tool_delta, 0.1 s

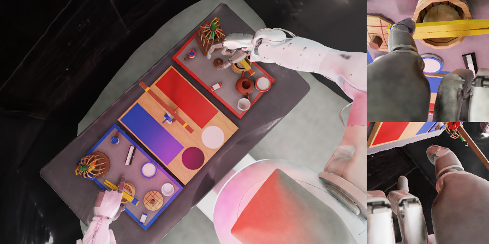R 129 859 319, -61 64 -46, 61 1 -80, 47, tips -52 -66 200, -49 -123 201, -25 -78 96, -5 -80 91, 13 -87 81. L -262 909 -218, -10 99 3, -10 -4 99, 92, tips -60 45 197, -62 153 197, -27 76 99, -5 79 94, 13 84 84. Camera 1010, 0 100 9, 100 0 0

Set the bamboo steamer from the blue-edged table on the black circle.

R500500500500500500503i500500500 L504490505501511516503t500500500i500500500
